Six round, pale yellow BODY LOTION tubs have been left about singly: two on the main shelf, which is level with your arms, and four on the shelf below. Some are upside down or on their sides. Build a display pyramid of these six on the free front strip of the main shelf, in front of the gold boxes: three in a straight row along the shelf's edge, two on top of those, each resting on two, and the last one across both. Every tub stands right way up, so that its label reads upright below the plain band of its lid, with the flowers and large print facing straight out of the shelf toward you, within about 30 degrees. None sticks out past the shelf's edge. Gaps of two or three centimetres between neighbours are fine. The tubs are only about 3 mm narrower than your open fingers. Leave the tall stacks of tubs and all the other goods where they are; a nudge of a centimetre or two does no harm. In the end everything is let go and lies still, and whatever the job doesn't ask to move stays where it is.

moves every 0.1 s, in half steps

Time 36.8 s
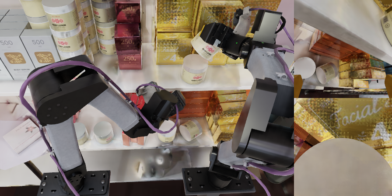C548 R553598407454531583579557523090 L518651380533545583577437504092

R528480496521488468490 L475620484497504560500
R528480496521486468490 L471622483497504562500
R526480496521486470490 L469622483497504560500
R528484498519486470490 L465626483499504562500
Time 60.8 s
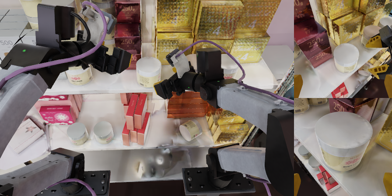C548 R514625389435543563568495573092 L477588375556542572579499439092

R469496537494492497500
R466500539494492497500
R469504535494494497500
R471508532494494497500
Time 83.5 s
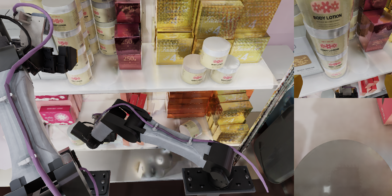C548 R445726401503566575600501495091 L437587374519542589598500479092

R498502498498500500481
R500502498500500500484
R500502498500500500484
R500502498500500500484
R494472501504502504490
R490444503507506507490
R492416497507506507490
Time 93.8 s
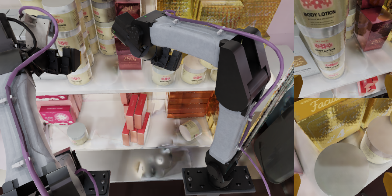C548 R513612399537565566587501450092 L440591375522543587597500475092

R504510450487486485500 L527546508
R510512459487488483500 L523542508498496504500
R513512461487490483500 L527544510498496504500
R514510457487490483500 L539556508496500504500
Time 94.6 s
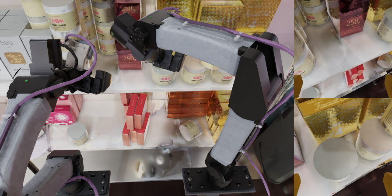C548 R514606392535563569590499456092 L459611375533552579592499462092

R515506461489490483500 L539556508498500504500
R515506463489490483500 L541556510498500504500
R515506463491488483500 L542558506498498504500
R515504463491488483500 L544556506498498504500
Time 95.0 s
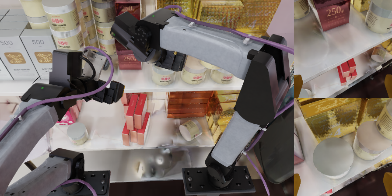C548 R514603390533562571591499458092 L469620374539555574589499454092

R515504463491488483500 L546558506498500504500
R515504465491490483500 L546560506498500502500
R515504465491490483500 L546560504500500502500
R515504465491488483500 L548556502502500502500
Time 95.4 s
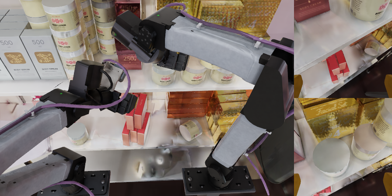C548 R515600387532560573592499461092 L479630372543559568585499447092

R515502465491488483500 L550552502502500502500
R515500467493488483500 L552550505504502500500
R513500467493488483500 L552548505504502500500
R513498469493488483500 L556544507506502499500
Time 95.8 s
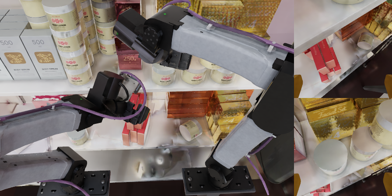C548 R516596384529558576593500464092 L489641370546563562581499441092

R513496471495488484500 L563538510506504499500
R512492473495488484500 L563530514508504497500
R512490475495488486500 L565530518510504495500
R510488477495488486500 L568528520510506495500
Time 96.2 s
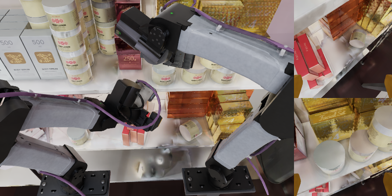C548 R518593381528556578595499467092 L500650369550565558576500435092

R510484479497490488500 L570526520511508493500
R508480481499490488500 L570528522511510493500
R510478483499490490500 L574522527511510491500
R509478485499490490500 L578520529511512491500
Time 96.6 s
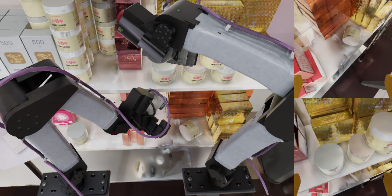C548 R519589380526554580595499470092 L509660369552567553571500430092

R509476487499490490500 L578524531513514491500
R509476487499490490500 L575530533513514491500
R507478489499490490500 L570538530511516493500
R509476489501490490500 L569540532511516491500
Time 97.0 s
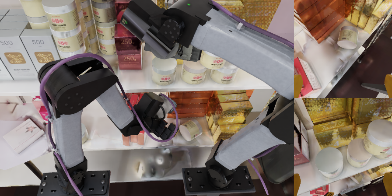C548 R520584380524552582596500471092 L518670373555566551568501427092

R507476489501490490500 L567542536513516491500
R507474489501490490500 L565546538513516491500
R507472489501490490500 L561550539513516491500
R507472491503490490500 L556550543513518491500
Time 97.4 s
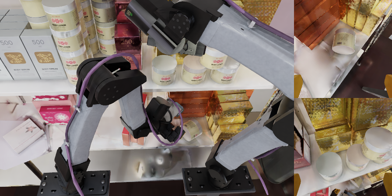C548 R522579379523549584596501473092 L527680377559564549563501423092

R509474489503490490500 L552550543513516491500
R509472489503490492500 L544556544511514491500
R507468491505490494500 L534562545511512493500
R507470493505492494500 L526560542508512495500
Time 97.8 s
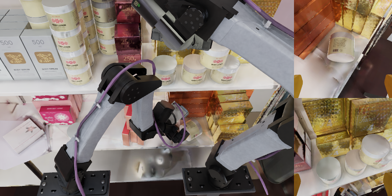C548 R524573378521545587597502475092 L533691383563562547559502419092

R503478494503492494500 L521562538506510497500
R500486496501494494500 L517558534506508497500
R496494496501494494500 L512548527506506499500
R494502497499494494500 L510544523504504498500
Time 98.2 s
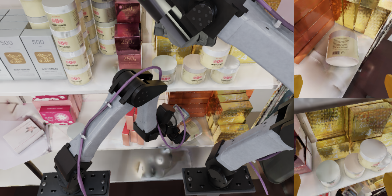C548 R525570378521543588597502476092 L536700387565560547557502418092

R494506497497494494500 L512536521504504498500
R490510497497494494500 L514532523504504498500
R490510499497494494500 L507526517
R490510499496496496500 L503524514504502500500
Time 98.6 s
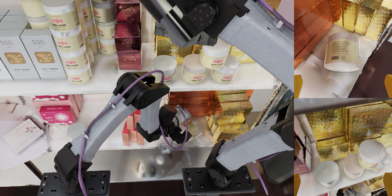C548 R526569377521543588597502476092 L540703389566559547556502417092

R490510499496496496500 L501524512
R490510499496496496500 L501528512
R490510499496496496500 L501528512504502500500
R492510499496496496500 L503526512
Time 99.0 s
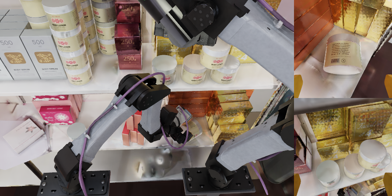C548 R525569377520543588597501477092 L541705391567558547556502417092

R494510499 L503526512
R496510500 L499520510
R496510500 L495516506
R496508500 L492516503
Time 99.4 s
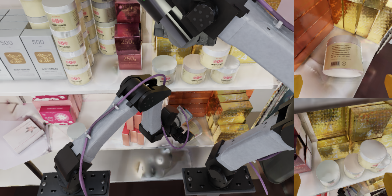C548 R525570377520543588597500478092 L542706392567557548556503417092

R498508500 L492518503
R498508502 L492516503
R498506502 L492516503
R498504500 L492514503
L496508504
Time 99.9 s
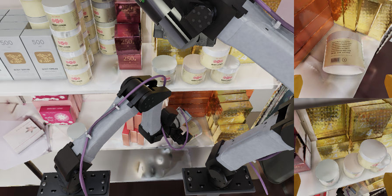C548 R525570377520543588598499478092 L541709391566558547556504417092

L500500504
L502496502
hold
hold
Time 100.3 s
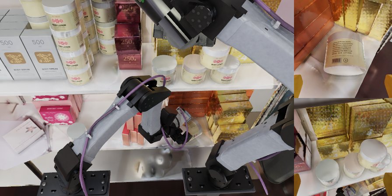C548 R525570377520543588598499478092 L541708392567558547556504417092

hold
hold
L513512507500502498500
L527524514502502496500
L537538517505502494500
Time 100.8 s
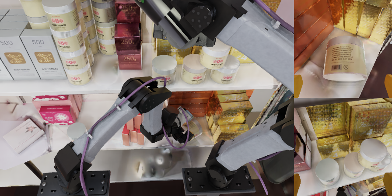C548 R525571377520544588598499478092 L544710394568555548555504417092

L533548515502502496500
L531550511502502496500
L529544509502502496500
L526536506
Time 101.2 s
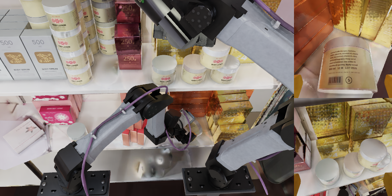C548 R525571377520544588598499478092 L549717398570552549555505417092

L522532504502502498500
L518528504
L516530501502502498500
L510534497
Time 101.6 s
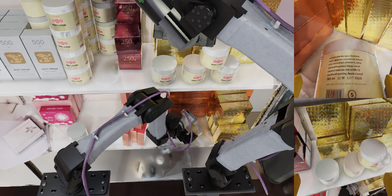C548 R525571377520544588598499478092 L551721400571550550555505417092

L508536497
L505536494
L499536494
L495538492
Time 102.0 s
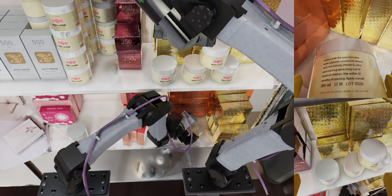C548 R525571377520544588598499478092 L554724401574547549553504415092

L491534491497496506500
L489536491497496508500
L487538493497496508500
L486540495497494508500
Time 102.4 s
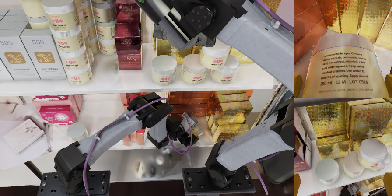C548 R525571377520544588598499478092 L554726400575547547552504415092

L486538495497494508500
L484532495497494508500
L488522497497494508500
L492512501499494506500
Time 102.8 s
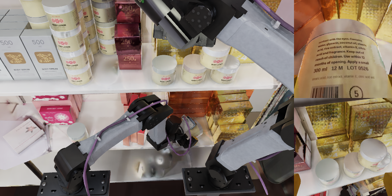C548 R525571377520544588598499478092 L553729399574548547552503415092

L494510501499494506500
L494510501499494506500
L494510501499494506500
L494510501499496506500
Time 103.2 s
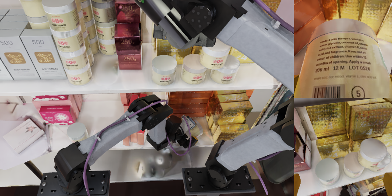C548 R525571377520544588598499478092 L553729399573548548553504415092

L492510503499494506500
L494508503498496504500
L496506502
L496506500
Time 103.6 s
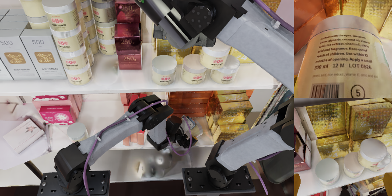C548 R525571377520544588598499478092 L553730399572549549554505416092

L498504498
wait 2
L493504493498500502500
L487506491496500504500
L481506486495500506500
L481508486495500506500
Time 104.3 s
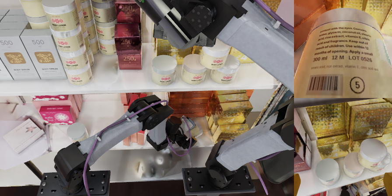C548 R525571377520544588598499478092 L552731399571551549554505416092

L483502486496500504500
L491490491498502500500
L491488489496502500500
L495482492
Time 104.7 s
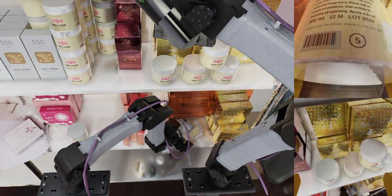C548 R525571377520544588598499478092 L547735396567556548555505417092

L504476498
L510470505503504494500
L513466507503504492500
L513466507503504492500
L513466507503504492500
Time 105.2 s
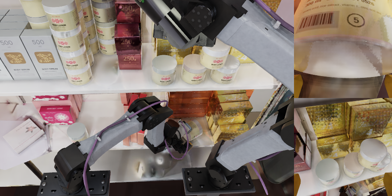C548 R525571377520544588598499478092 L546736395566558547555505417092

L515466507503504492500
L517464512503502492500
L519464514505502490500
L515474509503502492500
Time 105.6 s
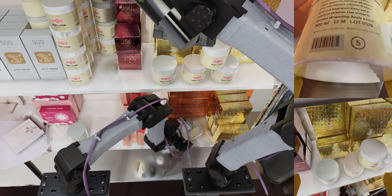C548 R525571377520544588598499478092 L547732396567556548555505417092

L508488501
L502498498
hold
hold
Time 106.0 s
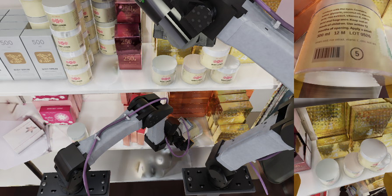C548 R525571377520544588598499478092 L548731397568555548555505417092

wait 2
L498504498
L498504498
L506504501500500498500
L512504501502502498500
L518502504502502496500
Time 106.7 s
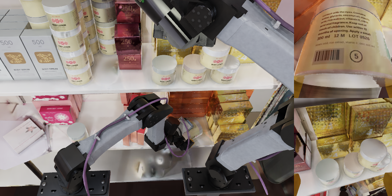C548 R525571377520544588598499478092 L548731397569554548555504416092

L520502504
L520504506504502496500
L516506503
L516508505504500496500
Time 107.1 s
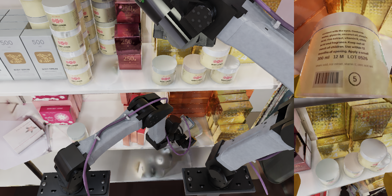C548 R525571377520544588598499478092 L551729399571551548554504416092

L510512501
L506516499
L501522494
L499524492
L501524492
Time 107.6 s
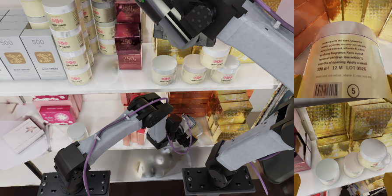C548 R525571377520544588598499478092 L552727400572550549554505416092

L501524492
L495524493
L491526491
L491522491497498506500
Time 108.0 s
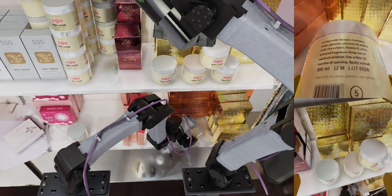C548 R525571377520544588598499478092 L553729400572549549554504416092

L493516493
L498506498
hold
hold
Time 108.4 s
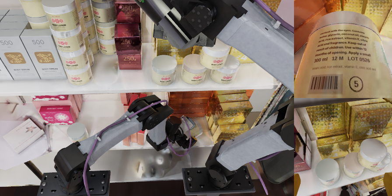C548 R525571377520544588598499478092 L552730399572550549554505416092

hold
hold
hold
hold
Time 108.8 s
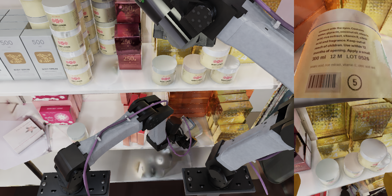C548 R525571377520544588598499478092 L552730399571550549554505416092

hold
hold
L502496502
L502496502
L502496502
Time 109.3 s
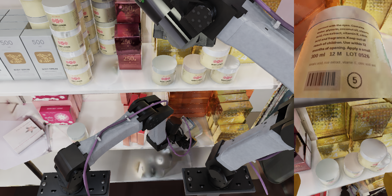C548 R525571377520544588598499478092 L552731399571551549554505416092

L502496502500500498480
L502496502500500498480
L502496502500502498484
L502496502500502498484
L502496502500500498484
L511468509507500493490
L521440518511498487490
L521438518511498487490
R500502500 L527410516514498481490
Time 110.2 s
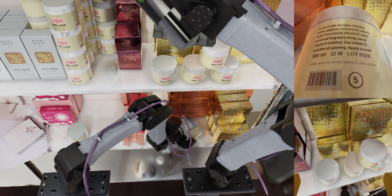C548 R525571377520544588598499478092 L551731399571551549555505416090

R498502500500500502500 L533380517518500478490
L534378519518500478490
R500504500499498506500 L545352516522502474490
R500504500499498506500 L550354524523502472490
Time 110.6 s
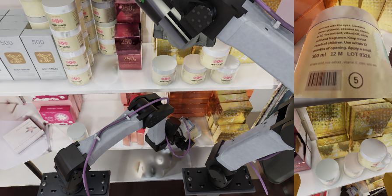C548 R524571377520544588598499478092 L549729395569554547554504416090

L552360529525500470490
R500504498499496508500 L556344525525502466490
R500504498499496508500 L548356524525502468490
R502506498499496506500 L546366524523502470490
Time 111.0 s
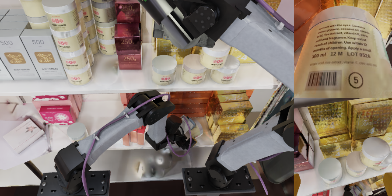C548 R524571377517544588598503479092 L550724394570553547553504415090

R500506500 L552368531525502468490
R502506500500496504500 L547348518525502468490
R502504500 L545352518525502468490
R504500498 L548356522525502468490
